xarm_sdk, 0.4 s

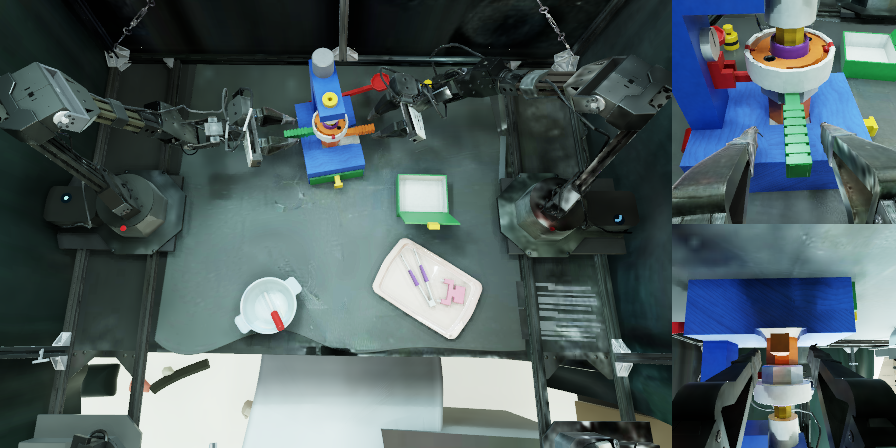R 188 -73 91, -16 81 -56, -98 -18 1, 39. L 158 111 119, 20 -95 -25, -98 -21 1, 41. Camera -300 20 983, 27 -1 -96, 1 -100 1
right.set_servo_cartesian([188.4, -73.3, 91.3, 178.6, 56.2, -80.5])
right.set_gripper_position(518)
left.set_servo_cartesian([158.3, 111.4, 119.2, 178.2, -75.6, -76.2])
left.set_gripper_position(536)

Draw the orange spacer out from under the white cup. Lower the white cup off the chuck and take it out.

right.set_servo_cartesian([189.7, -61.6, 85.7, 179.5, 56.2, -79.8])
right.set_gripper_position(527)
left.set_servo_cartesian([160.5, 94.3, 117.6, 180.4, -76.0, -79.0])
left.set_gripper_position(528)
